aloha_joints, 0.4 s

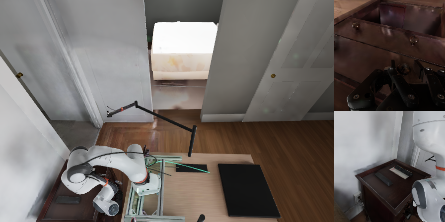R joints 15 51 14 -143 -126 127 145, 309 104 153, 49 -33 -81, -3 92 -39, 42. Camera -218 537 1647, 2 -72 -69, -100 -3 0
[0.256, 0.883, 0.248, -2.503, -2.205, 2.211, 2.530, 0.47]

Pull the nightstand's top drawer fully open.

[0.254, 0.877, 0.248, -2.507, -2.197, 2.213, 2.532, 0.02]
